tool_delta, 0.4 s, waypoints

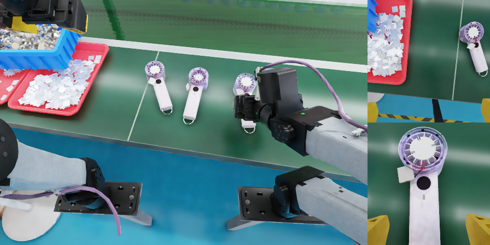R 189 476 340, 2 69 73, 100 0 -3, 68. L -262 249 371, 2 91 41, 100 0 -4, 89. Camera 549, -2 86 51, 100 2 0

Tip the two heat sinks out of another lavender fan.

R500500500500500500499 L510498499501505500501
